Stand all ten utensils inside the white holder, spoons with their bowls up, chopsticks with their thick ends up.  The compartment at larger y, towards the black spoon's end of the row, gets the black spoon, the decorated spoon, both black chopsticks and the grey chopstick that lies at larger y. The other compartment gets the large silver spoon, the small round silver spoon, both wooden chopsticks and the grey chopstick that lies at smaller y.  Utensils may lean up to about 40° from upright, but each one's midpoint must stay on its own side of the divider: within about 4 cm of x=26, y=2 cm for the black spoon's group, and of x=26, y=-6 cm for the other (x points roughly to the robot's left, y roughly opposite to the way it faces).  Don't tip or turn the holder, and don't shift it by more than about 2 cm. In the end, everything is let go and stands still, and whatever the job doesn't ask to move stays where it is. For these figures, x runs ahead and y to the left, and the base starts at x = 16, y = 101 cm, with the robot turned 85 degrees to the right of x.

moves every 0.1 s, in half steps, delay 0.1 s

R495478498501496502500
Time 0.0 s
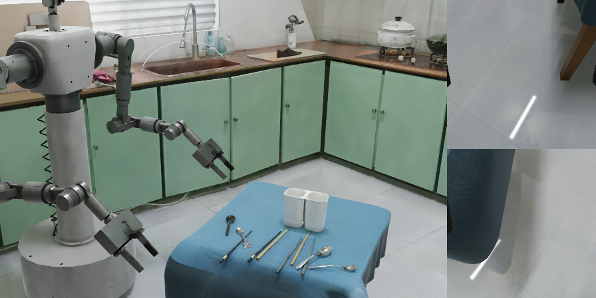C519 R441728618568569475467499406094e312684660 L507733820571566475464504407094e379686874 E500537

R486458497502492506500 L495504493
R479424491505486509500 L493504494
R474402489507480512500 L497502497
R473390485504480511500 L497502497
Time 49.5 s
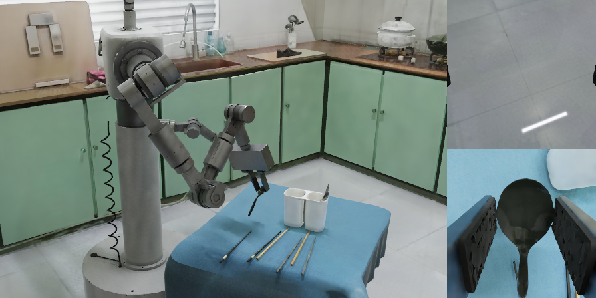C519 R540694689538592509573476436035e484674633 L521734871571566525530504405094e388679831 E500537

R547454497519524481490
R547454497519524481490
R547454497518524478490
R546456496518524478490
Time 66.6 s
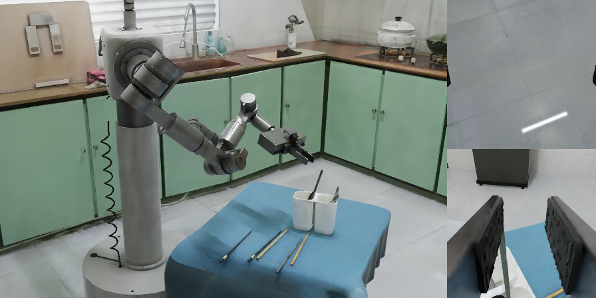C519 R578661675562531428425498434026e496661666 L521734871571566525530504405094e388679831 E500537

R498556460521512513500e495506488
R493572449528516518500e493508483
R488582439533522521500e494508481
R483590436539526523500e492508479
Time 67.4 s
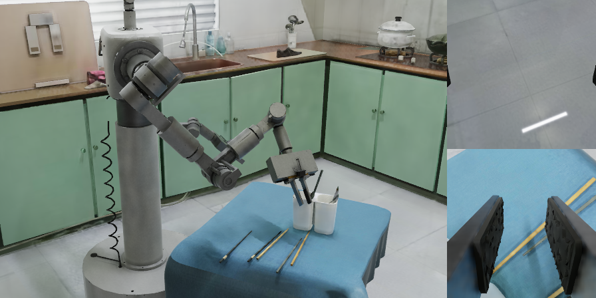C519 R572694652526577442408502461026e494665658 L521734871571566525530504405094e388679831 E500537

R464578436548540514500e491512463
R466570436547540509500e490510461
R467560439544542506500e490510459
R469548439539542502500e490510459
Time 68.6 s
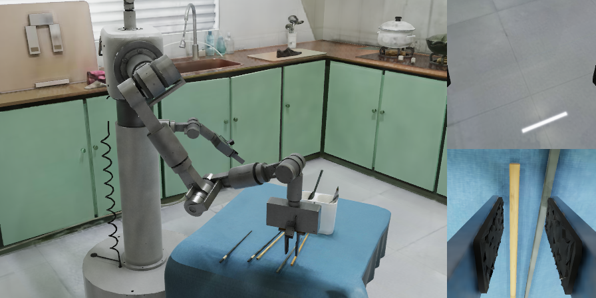C519 R558720620502600506407499536026e489669639 L521734871571566525530504405094e388679831 E500537

R500500500
hold
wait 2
R503496503499494497500e497500501
R514486515492478493500e496502507
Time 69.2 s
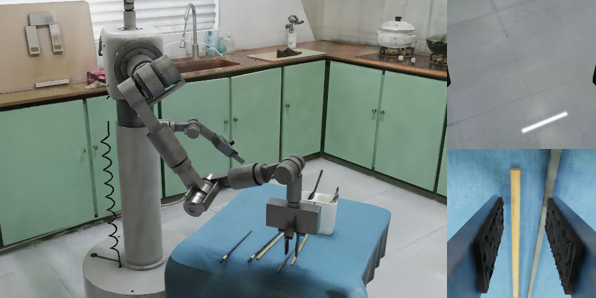C519 R558720619502600506407500536026e489669638 L521734871571566525530504405094e388679831 E500537

R527472534482458490500e494502513
R539460555473440485500e492502518
R545448574468426481500e488504523
R546436593464416480500e488504525
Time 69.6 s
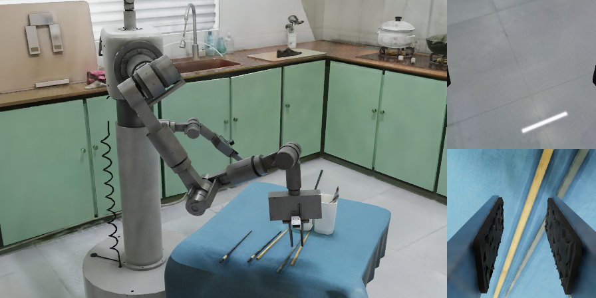C519 R564713627511599494401511500026e487670641 L521734871571566525530504405094e388679831 E500537

R542430610461410479500e488504523
R534430622461410479500e486506523
R522432625461416479500e487504519
R511436621464424480500e488504517
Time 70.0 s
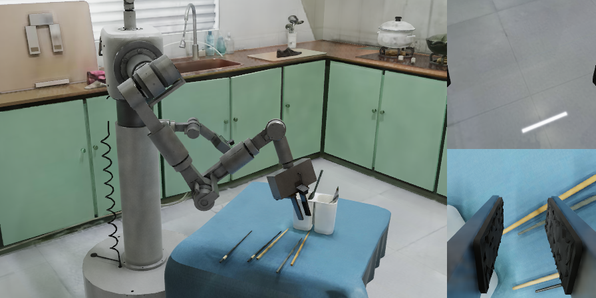C519 R572699651535592481426515435026e485671645 L521734871571566525530504405094e388679831 E500537

R501446608470434484500e491504514
R496460583477452488500e493502508
R494476551486472491500e496500505
R498490520495490496500e497500501
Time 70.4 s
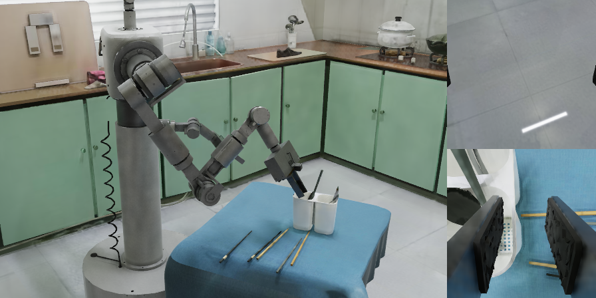C519 R572689671553583483461505408026e483672648 L521734871571566525530504405094e388679831 E500537

R499498504
hold
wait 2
R503508499
R503520497
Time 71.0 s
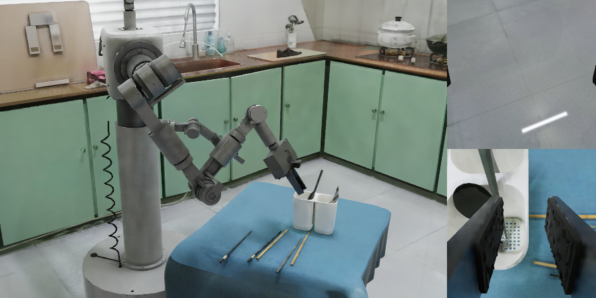C519 R572688672555582483464505407026e482672648 L521734871571566525530504405094e388679831 E500537

R503524497
R503526499
R503524499
R503524499
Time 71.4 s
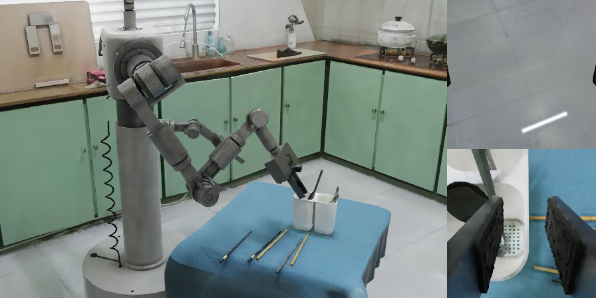C519 R574693672555582483463505407026e481673647 L521734871571566525530504405094e388679831 E500537

R503524499
R503526499
R503526499
R503524499
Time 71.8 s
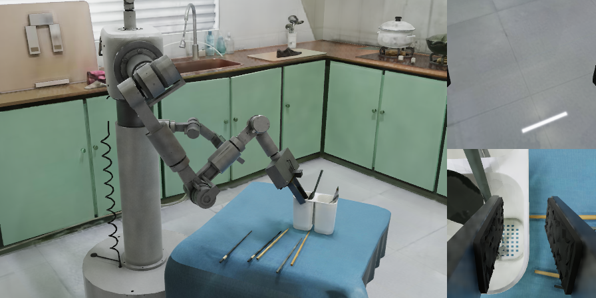C519 R574698672555582483463505407026e479674645 L521734871571566525530504405094e388679831 E500537

R502514501500502500474
R500504500500502500474
R500500500500500500493
hold
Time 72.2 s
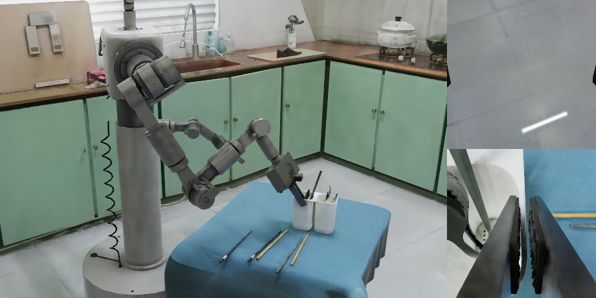C519 R575701671555582482463505407005e478674645 L521734871571566525530504405094e388679831 E500537

hold
hold
R497498503
R494500504
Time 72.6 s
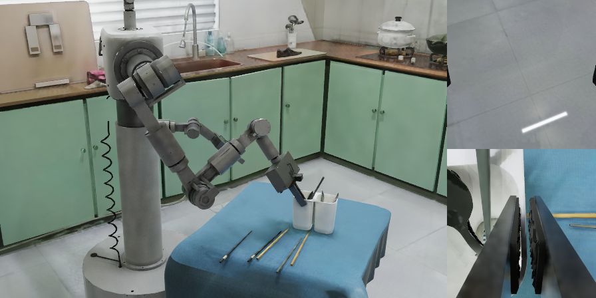C519 R575701671555582482463505407005e477674645 L521734871571566525530504405094e388679831 E500537

R489500507500502500497
R486500510
R486500512500502500497
R484500510
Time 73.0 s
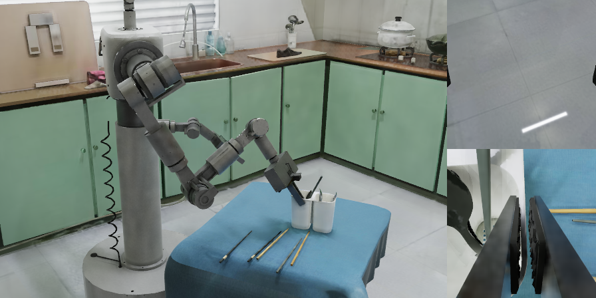C519 R573701673555581482462505408005e476675646 L521734871571566525530504405094e388679831 E500537

R484500512500504500497
R484500512
R486500512
R486500510500502500497
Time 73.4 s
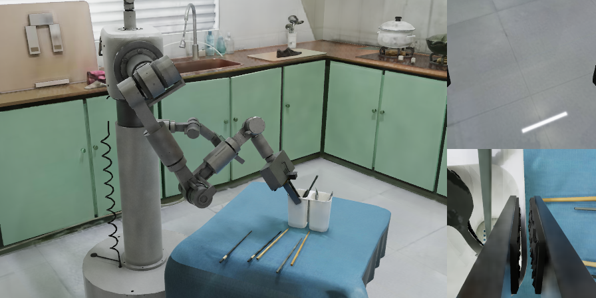C519 R570701675555581481461505408005e474675648 L521734871571566525530504405094e388679831 E500537

R487500508
R489500507
R495500503500502500517
R499500502500502500517
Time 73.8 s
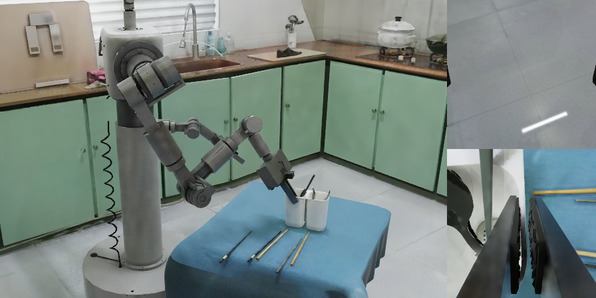C519 R568701677555581480460505409008e473675649 L521734871571566525530504405094e388679831 E500537

R500500500500500500509
hold
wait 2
R500476500497502495500
R500454500494502487500
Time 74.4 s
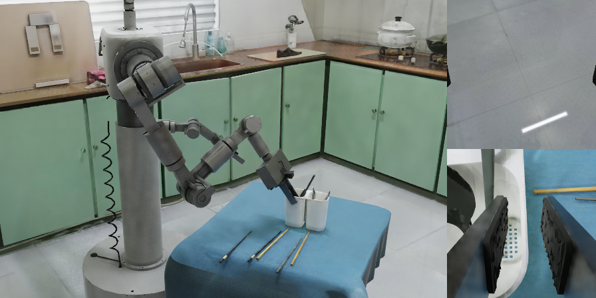C519 R567700677555581479459505409020e473675650 L521734871571566525530504405094e388679831 E500537

R504442501489500475506
R508438502485502468506
R515436505484502465500
R518436508484502465500
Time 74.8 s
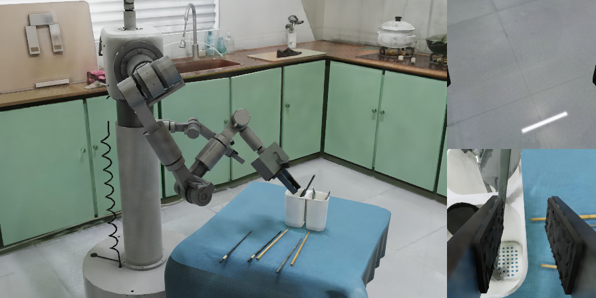C519 R568688677568567472458504409026e471676650 L521734871571566525530504405094e388679831 E500537

R522440509485502463500
R525444512485502463500
R524454510482502465500
R523462507482502465500
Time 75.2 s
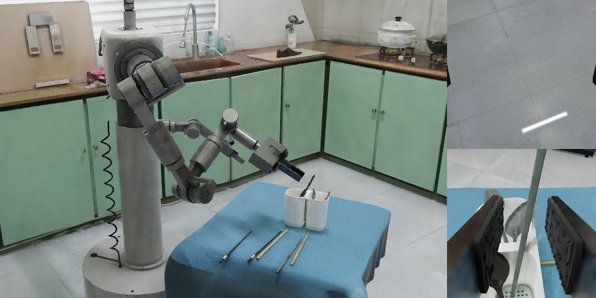C519 R572676679583543464458505410026e470676649 L521734871571566525530504405094e388679831 E500537

R511480504489500482500
R502496501
hold
hold
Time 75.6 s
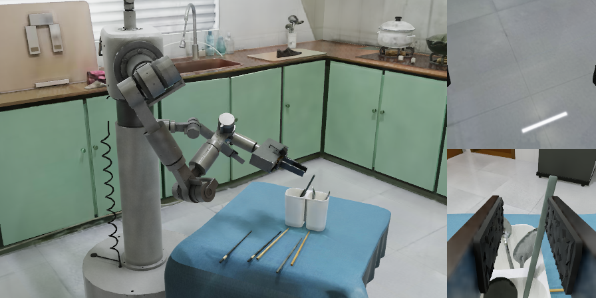C519 R574673680587531461458504409026e470677648 L521734871571566525530504405094e388679831 E500537

hold
R502504492510502503500
R505508485516506507500
R507512479520508511500
R507512479521508513500
R509512480518506510500
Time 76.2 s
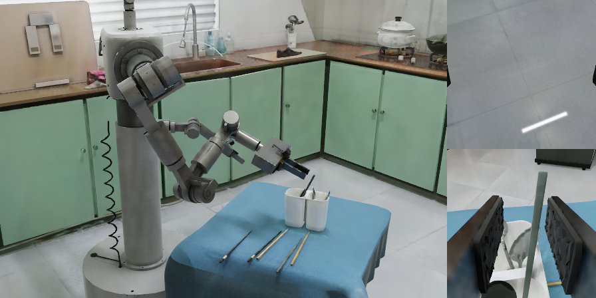C519 R576675677583540462454512412026e471676648 L521734871571566525530504405094e388679831 E500537

R512512483516506507500
R517512487509502505500
R521512488
R513508492
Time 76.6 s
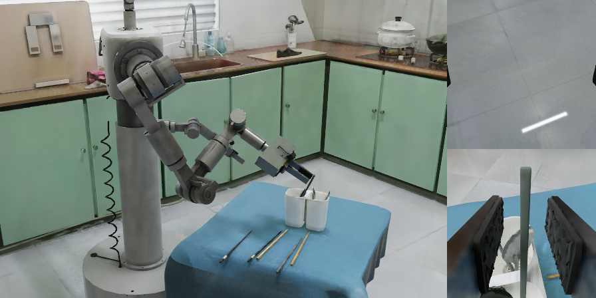C519 R578677673580548463451517415026e473676648 L521734871571566525530504405094e388679831 E500537

R515506492
R520510492
R513508492
R505502497500500500474
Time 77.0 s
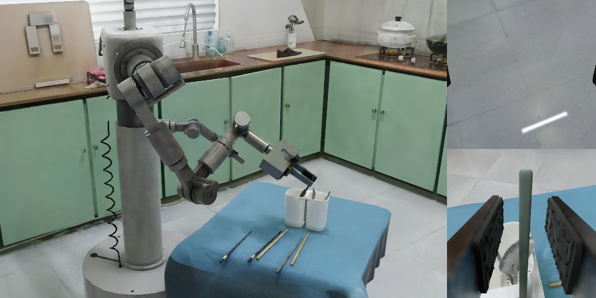C519 R582679672580548463451517415026e474676647 L521734871571566525530504405094e388679831 E500537

R502498501500500500474
R500498500500500500493
hold
hold
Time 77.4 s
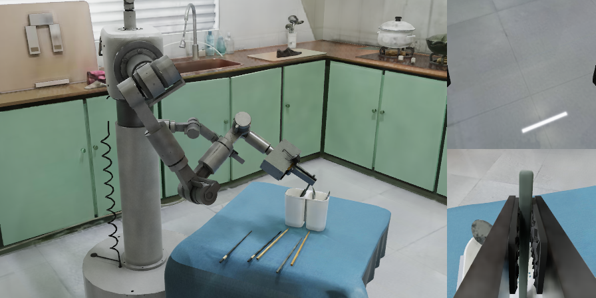C519 R582679671580548463451517415006e475675646 L521734871571566525530504405094e388679831 E500537

hold
R502482501
R504464499
R509436499
R513418498
R524400497
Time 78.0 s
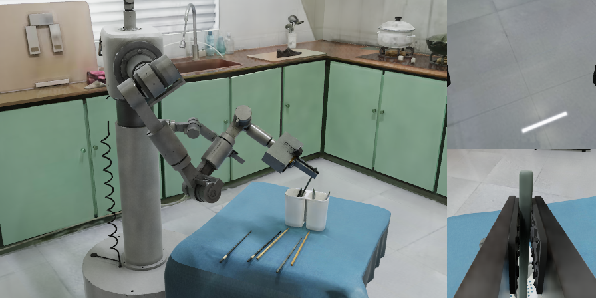C519 R584670671580547463451517415006e480673649 L521734871571566525530504405094e388679831 E500537

R533390494
R544388493497502497496
R551392491491504495496
R556400489479506493496
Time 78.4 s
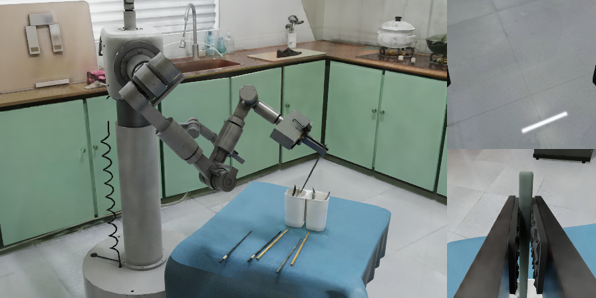C519 R591648670580546462451516414006e494665656 L521734871571566525530504405094e388679831 E500537

R561406488470508490496
R552426489466510489496
R543444491466510489496
R522472497481504494496
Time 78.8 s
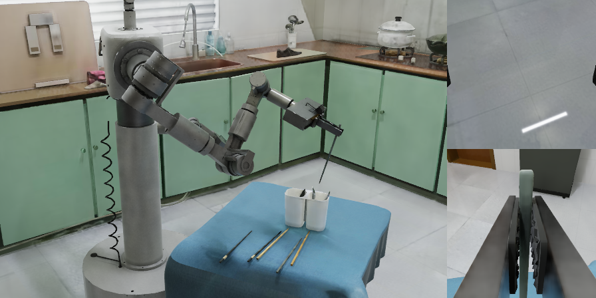C519 R602631668580532449446500416006e506657660 L521734871571566525530504405094e388679831 E500537

R504490499
R500498500
hold
hold
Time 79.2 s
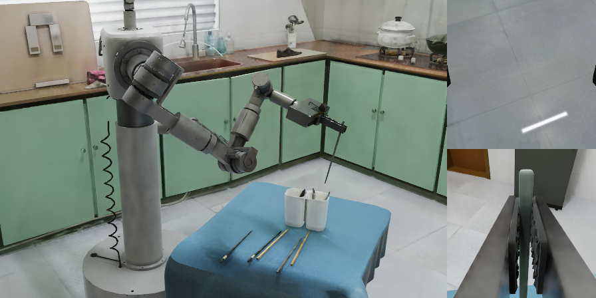C519 R604629668580527446445497417006e508656659 L521734871571566525530504405094e388679831 E500537

R498510499
R497520501
R495524503
R495526503
R495526503
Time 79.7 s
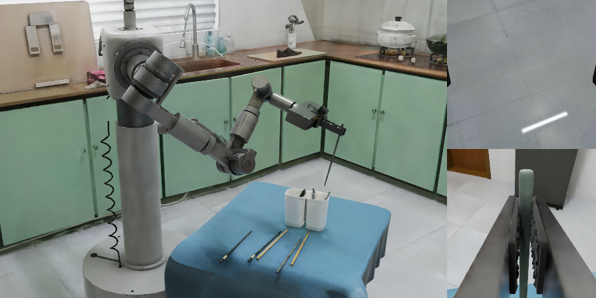C519 R604632668580527446445497417006e507657659 L521734871571566525530504405094e388679831 E500537

R495524503
R496524501
R496524501
R495524503
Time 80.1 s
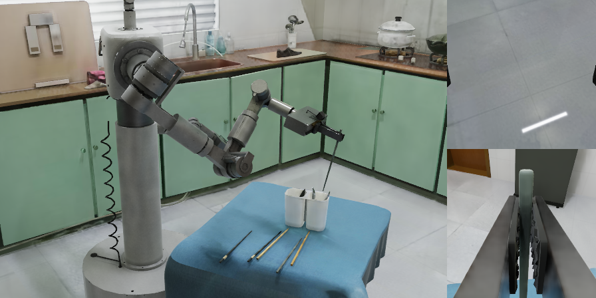C519 R603638668580527446445497417006e504659658 L521734871571566525530504405094e388679831 E500537

R495526503
R495526503
R496524501
R497524501
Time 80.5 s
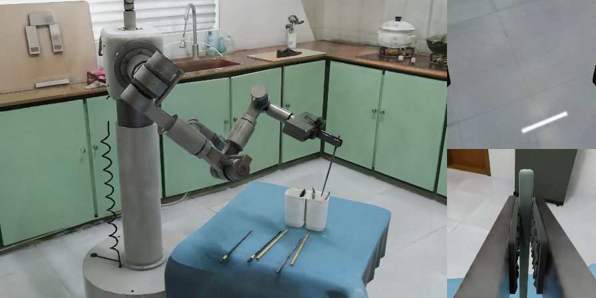C519 R602643669580527446445497417006e501661657 L521734871571566525530504405094e388679831 E500537

R495524503
R495524503
R495526503
R495526503
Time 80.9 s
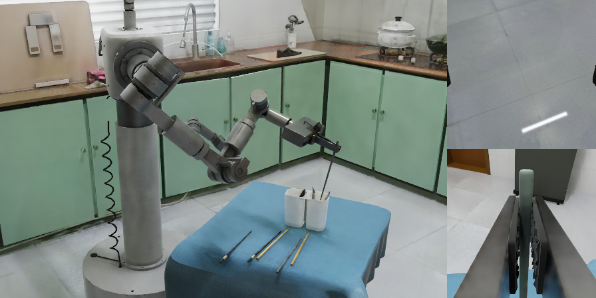C519 R601648669580527446445497417006e499663656 L521734871571566525530504405094e388679831 E500537

R495524503
R495524503
R497524503
R496524501
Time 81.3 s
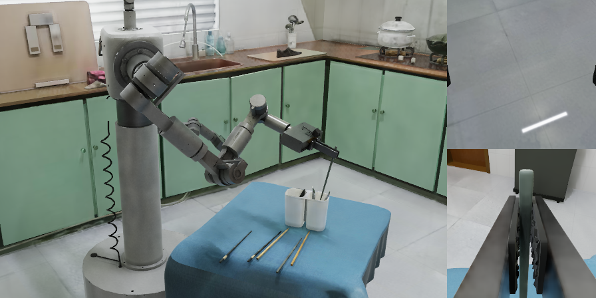C519 R600653670580527446445497417006e497665655 L521734871571566525530504405094e388679831 E500537

R495524503
R495526503
R495526503
R495524503
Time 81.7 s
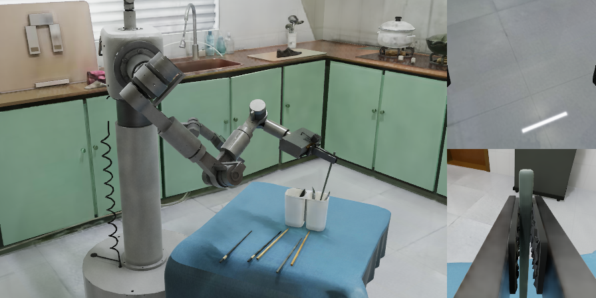C519 R599659670580527446445497417006e495666654 L521734871571566525530504405094e388679831 E500537

R495524503
R496524501
R496524501
R497524503
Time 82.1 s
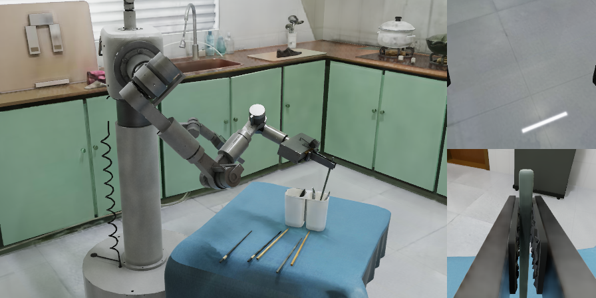C519 R598664670580527446445497417006e493667653 L521734871571566525530504405094e388679831 E500537

R497524503
R495524503
R495526503
R497514501499500502516
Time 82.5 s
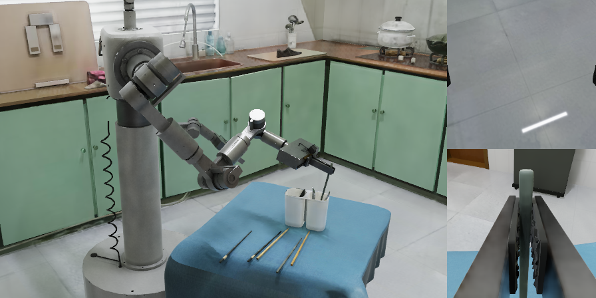C519 R598669671580527446444497417006e491668653 L521734871571566525530504405094e388679831 E500537

R498504499500500500516
R500500500500500500509
hold
hold
